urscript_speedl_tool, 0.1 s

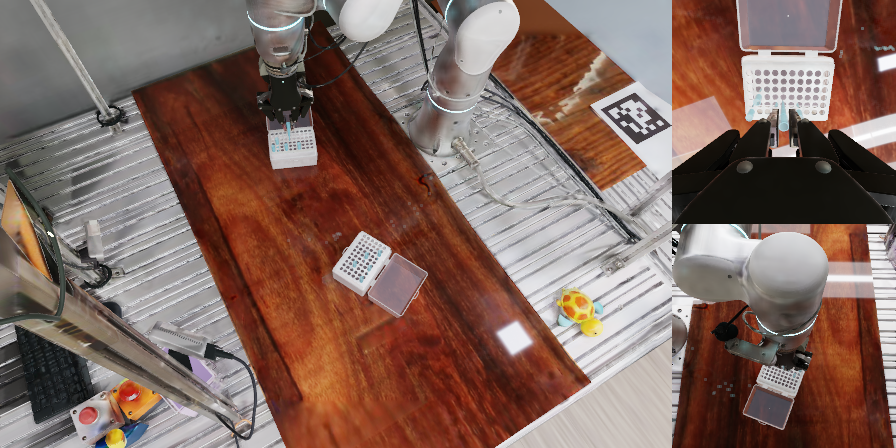R -93 872 704, 0 100 0, 99 -1 15, 9. Camera 1001, 2 89 45, 100 -2 0

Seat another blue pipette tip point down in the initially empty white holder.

speedl(in_tool([0.004, 0.004, 0.011, 0.00, 0.00, 0.00]), a=5)
rq_move(254)
